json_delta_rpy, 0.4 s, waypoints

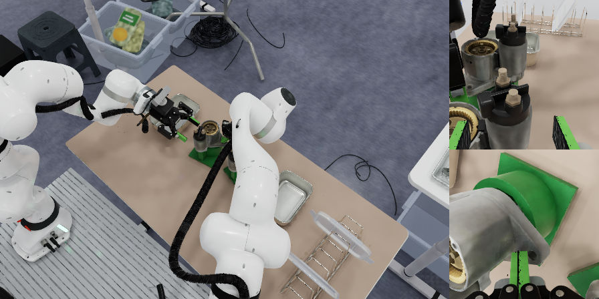R 609 60 101, -30 51 -81, 39 -71 -59, 0. L 523 140 167, 14 -94 -30, -99 -14 0, 76. Camera -37 -475 1303, 42 35 -83, 64 -77 0

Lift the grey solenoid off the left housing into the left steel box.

{"right": {"position": {"x": 0.4, "y": 2.3, "z": -14.4}, "rotation": {"roll": 0.1, "pitch": -0.3, "yaw": 0.1}}, "left": {"position": {"x": 6.1, "y": -30.3, "z": -11.7}, "rotation": {"roll": 0.3, "pitch": -0.4, "yaw": 0.0}, "grip": 0.40}}
